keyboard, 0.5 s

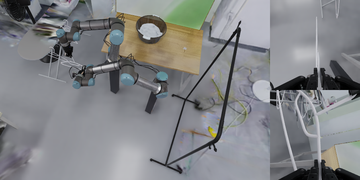R -388 1676 1117, 9 39 92, 27 -90 35, 8. L -518 1574 1170, 8 100 -5, 37 1 93, 9. Camera 1805, 7 89 46, 100 -8 0

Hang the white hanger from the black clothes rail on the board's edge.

R> z36 L> x9
